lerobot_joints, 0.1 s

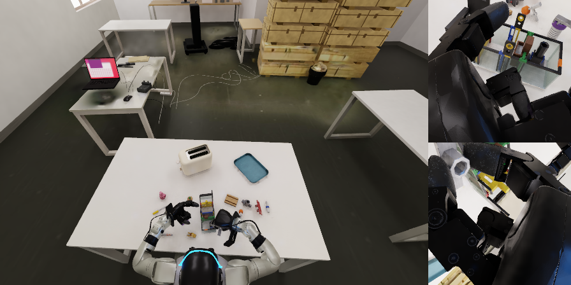R joints -18 -61 29 -28 -23 -22 31, 212 -76 102, 2 4 -100, 20 98 4, 18, tips 6 73 129, 4 99 126, -40 44 61. L joints -6 48 -18 -10 -63 22 -16, 263 72 156, -27 -93 26, -93 32 18, 87, tips -10 -32 131, -11 -136 134, -41 -42 56. Camera -64 -54 1088, 67 3 -74, 4 -100 0
{"right_j1.pos": -18.1, "right_j2.pos": -61.2, "right_j3.pos": 28.7, "right_j4.pos": -27.7, "right_j5.pos": -23.4, "right_j6.pos": -22.3, "right_j7.pos": 31.1, "right_grip.pos": 19, "right_thumb_x.pos": 5.6, "right_thumb_y.pos": 73.5, "right_thumb_z.pos": 129.2, "right_index_x.pos": 3.9, "right_index_y.pos": 99.3, "right_index_z.pos": 125.8, "right_middle_x.pos": -40.1, "right_middle_y.pos": 44.5, "right_middle_z.pos": 60.9, "left_j1.pos": -6.2, "left_j2.pos": 47.6, "left_j3.pos": -18.4, "left_j4.pos": -9.9, "left_j5.pos": -63.3, "left_j6.pos": 22.0, "left_j7.pos": -16.1, "left_grip.pos": 93, "left_thumb_x.pos": -10.1, "left_thumb_y.pos": -32.2, "left_thumb_z.pos": 130.8, "left_index_x.pos": -11.2, "left_index_y.pos": -136.2, "left_index_z.pos": 134.0, "left_middle_x.pos": -40.8, "left_middle_y.pos": -41.9, "left_middle_z.pos": 55.8}

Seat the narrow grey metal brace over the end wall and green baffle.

{"right_j1.pos": -27.8, "right_j2.pos": -54.2, "right_j3.pos": 34.8, "right_j4.pos": -18.0, "right_j5.pos": -22.7, "right_j6.pos": -29.9, "right_j7.pos": 33.1, "right_grip.pos": 0, "right_thumb_x.pos": 5.6, "right_thumb_y.pos": 73.5, "right_thumb_z.pos": 129.2, "right_index_x.pos": 3.9, "right_index_y.pos": 99.3, "right_index_z.pos": 125.8, "right_middle_x.pos": -40.1, "right_middle_y.pos": 44.5, "right_middle_z.pos": 60.9, "left_j1.pos": -5.5, "left_j2.pos": 47.4, "left_j3.pos": -18.4, "left_j4.pos": -10.4, "left_j5.pos": -63.8, "left_j6.pos": 22.1, "left_j7.pos": -15.8, "left_grip.pos": 100, "left_thumb_x.pos": -10.1, "left_thumb_y.pos": -32.4, "left_thumb_z.pos": 130.8, "left_index_x.pos": -11.2, "left_index_y.pos": -135.9, "left_index_z.pos": 134.0, "left_middle_x.pos": -40.8, "left_middle_y.pos": -41.9, "left_middle_z.pos": 55.8}
